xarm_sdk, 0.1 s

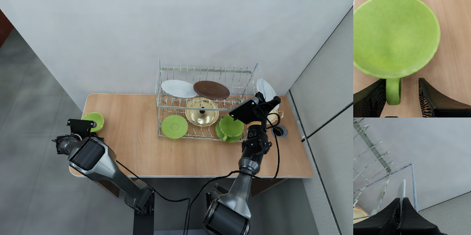R 326 -278 312, 96 -25 -10, -4 -48 87, 5. L 282 422 35, 55 -4 -84, -7 -100 0, 39. Camera -141 29 936, 51 -1 -86, 1 -100 1
right.set_servo_cartesian([326.2, -278.4, 312.4, 96.3, -28.4, 72.2])
right.set_gripper_position(44)
left.set_servo_cartesian([281.7, 422.3, 34.9, 179.7, -33.2, -4.0])
left.set_gripper_position(336)

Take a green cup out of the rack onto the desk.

right.set_servo_cartesian([328.2, -281.4, 312.5, 96.3, -30.2, 71.7])
right.set_gripper_position(0)
left.set_servo_cartesian([281.8, 422.1, 35.0, 179.7, -33.2, -4.0])
left.set_gripper_position(339)
